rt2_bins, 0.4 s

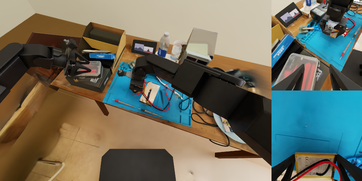R 584 21 21, 2 13 -99, 99 -14 0, 79. L 590 243 174, 25 -75 -61, -95 -31 0, 47. Base. Camera 219 28 600, 50 -1 -87, 0 -100 1

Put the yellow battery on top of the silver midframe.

0 128 157 143 191 121 127 81 128 128 128 128 128 128 132 128 128 128
